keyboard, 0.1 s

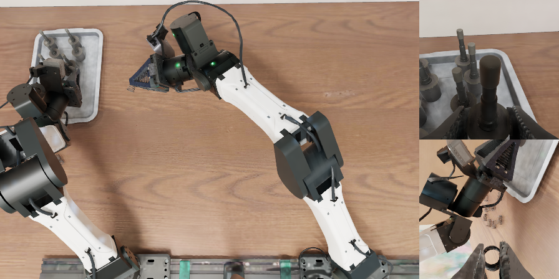R -185 715 384, -92 39 -6, 36 89 27, 14. L -388 811 464, 12 30 95, 99 1 -12, 26. Camera 888, -2 95 32, 100 2 0

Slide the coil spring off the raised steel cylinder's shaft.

R> r1 x14 L> f3 x26
